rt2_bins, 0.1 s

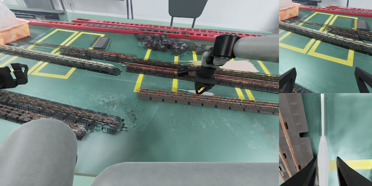R 498 -202 15, 0 0 -100, 97 -23 0, 30. L 455 501 159, 95 17 -26, 18 -98 -1, 89. Base. Camera 65 59 442, 70 0 -72, 0 -100 0

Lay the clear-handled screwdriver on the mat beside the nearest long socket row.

0 129 128 128 128 128 128 167 128 128 128 128 128 128 3 128 128 128
